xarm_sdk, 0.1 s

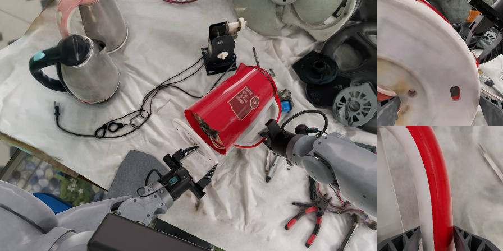R 401 -123 93, 27 49 -83, -41 -72 -56, 24. L 281 10 130, 86 -43 -26, -45 -89 0, 64. Camera 97 -5 942, 30 11 -95, 34 -94 0
right.set_servo_cartesian([401.1, -122.6, 93.2, -146.1, 0.2, -29.8])
right.set_gripper_position(245)
left.set_servo_cartesian([280.8, 10.0, 130.0, 180.0, -74.7, -26.7])
left.set_gripper_position(661)

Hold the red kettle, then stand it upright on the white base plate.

right.set_servo_cartesian([401.1, -122.5, 93.3, -146.1, 0.2, -29.8])
right.set_gripper_position(0)
left.set_servo_cartesian([286.8, 5.9, 130.5, 179.4, -74.7, -26.1])
left.set_gripper_position(242)
